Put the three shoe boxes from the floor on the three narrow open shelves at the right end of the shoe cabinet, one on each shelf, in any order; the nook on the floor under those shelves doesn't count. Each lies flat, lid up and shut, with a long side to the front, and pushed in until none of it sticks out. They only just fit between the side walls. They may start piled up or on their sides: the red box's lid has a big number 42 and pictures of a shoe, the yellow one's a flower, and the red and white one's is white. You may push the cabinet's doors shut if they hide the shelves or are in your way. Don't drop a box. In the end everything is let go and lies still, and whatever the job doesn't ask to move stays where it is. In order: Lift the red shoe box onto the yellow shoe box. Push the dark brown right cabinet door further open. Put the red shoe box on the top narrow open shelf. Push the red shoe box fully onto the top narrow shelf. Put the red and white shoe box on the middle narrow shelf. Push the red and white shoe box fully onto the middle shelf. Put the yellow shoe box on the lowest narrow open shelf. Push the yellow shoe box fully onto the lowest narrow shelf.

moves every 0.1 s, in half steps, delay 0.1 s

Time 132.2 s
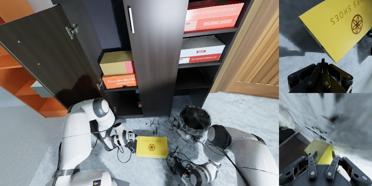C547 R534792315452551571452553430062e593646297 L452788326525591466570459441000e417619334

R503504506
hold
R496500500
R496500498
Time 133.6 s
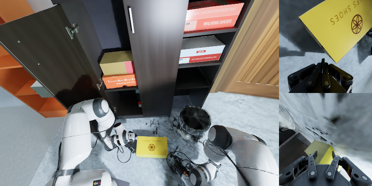C547 R534792317452550572452553431062e594646297 L452788327525591466570459441000e417619334

R467500551 L535502505
R464500541 L542502500
R458498524498498502500 L548502500
R452496506498496502500 L554502499500498500500
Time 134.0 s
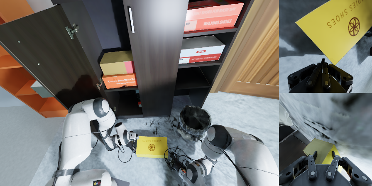C547 R529792323450549571453554430062e592646297 L456788327526591467569459440000e418619334

R445494495498492504500 L558500501500498498500
R424490485499486506500 L574496499497496492500
R414482482499484508500 L580490499497496492500
R406474478499482508500 L588486498497496490500
R406458478501482510500 L586470498497496490500
R404442479501482510500 L586456498497498490500
R404416479501482510500e459438514 L584430498497498492500
R404392479501482510500e465414513 L584406496497498492500
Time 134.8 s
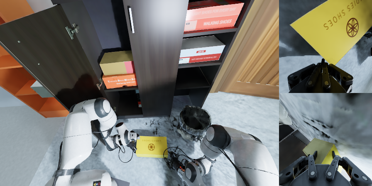C547 R528792324451550571453554430062e591645298 L456788328525591468569460440000e420618334

R406396478501482510500 L583410490495498492500
R406410478501482510500 L585422484493498491500
R405430476501482510500 L586440478493498491500
R407446476501484510500 L586456476491498491500
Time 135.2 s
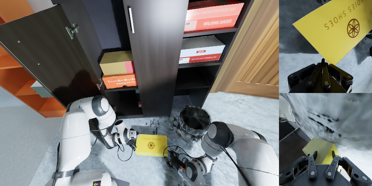C547 R528784324450550571454554430062e591639298 L456781330524592469569462439000e420612333

R405456476501484510500 L586464476491498489500
R406458478501484510500 L586466478491496489500
R406458480501484510500 L586466478491496489500
R406458480501484510500 L587466480491496489500
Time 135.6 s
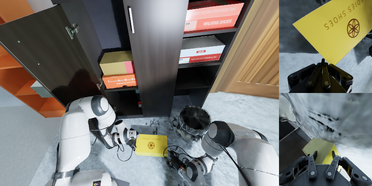C547 R528784323450550571454554429062e592637298 L456780329524592469569462439000e420611332

R408446482501484510500 L589456482493496489500
R410436486501484510500 L589446484493496489500
R415408492501482510500 L591418490495496490500
R419382497501482510500 L596392495495496490500
R424350503501482510500 L598360499497496490500
R419368497501482510500 L594376491495498490500
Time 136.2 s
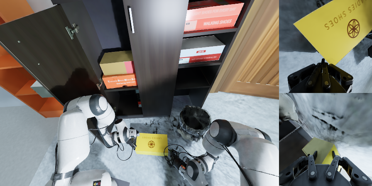C547 R529779325450550571454554430062e592632298 L457775331524592471569462439000e420606331

R419354495501480510500 L593364489495498490500
R412386486499480510500 L587396480493498493500
R417374488499482512500 L587386484495496492500
R419358491499482512500 L589372488497496492500
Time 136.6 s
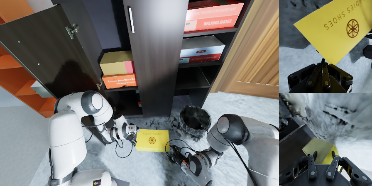C547 R531766329450550570456555429062e594618296 L459762334525593473570463438000e420594325

R417378489501482512500 L587392486495496492500
R421362491501480510500 L589376490497498492500
R423352493501480510500 L592366494497498492500
R419376487501480510500 L587392490497498492500
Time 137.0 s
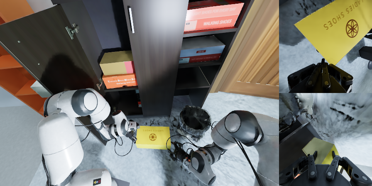C547 R533754332449550570456555429062e595606292 L462749337526593475570464439000e420583317

R425364489501480510500 L594380493499498492500
R429356490501480510500 L600372495501498492500
R424380485501482512500 L594398491499498492500
R431370488501482510500 L602386495503498492500
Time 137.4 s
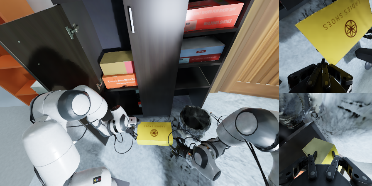C547 R537741335450551570456554429062e594592284 L465735339528593478570464438000e421573307

R439364489501480510500 L610378496505500491500
R430388484501480512500 L604402493503500492500
R439378488503480510500 L614392494507502489500
R447372491503480510500 L622382497511502489500
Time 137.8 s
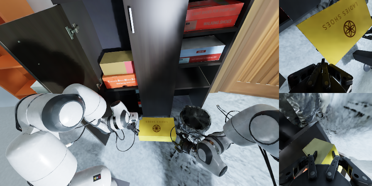C547 R542728339451552570455554429062e592579275 L471723342529594483570467437000e424565295

R436394486503480512500 L612406494507504489500
R445386489503480510500 L624396495511508487500
R455382492501482510500 L634388498515508485500
R443404487501480510500 L622410495511506485500
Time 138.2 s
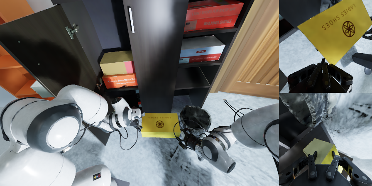C547 R549717341453552571455555430062e589570265 L478711345531595490570471435000e429559284

R455398492503482510500 L636402498515508485500
R463394493503484510500 L646394499517510484500
R451416490501482510500 L636412494512510483500
R467412495501486508500 L652404496516512480500
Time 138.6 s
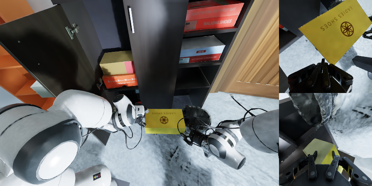C547 R557706344453552572454555430062e585563255 L486700348532595499569476431000e434556273

R449432491501484508500 L634424492511510483500
R465424495501486508500 L652412498516512480500
R449438493501486510500 L636428496510510481500
R461436495501486510500 L648422499516510478500
